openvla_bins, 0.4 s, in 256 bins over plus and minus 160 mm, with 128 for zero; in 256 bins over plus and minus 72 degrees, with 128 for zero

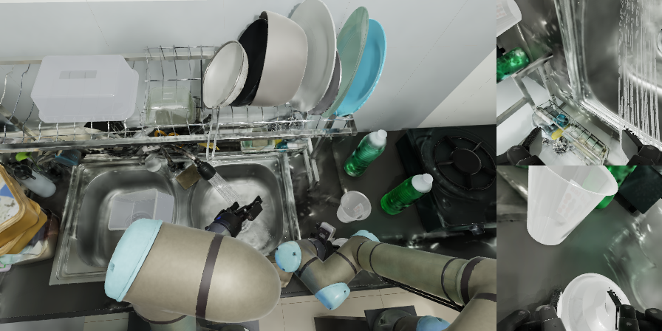R 310 272 1000, 67 9 74, 65 39 -64, 52. L 1 114 931, 44 -43 79, -78 25 58, 87. Camera 1030, 4 -45 -89

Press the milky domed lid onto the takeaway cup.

128 98 78 130 124 121 117 128 128 128 128 128 128 255
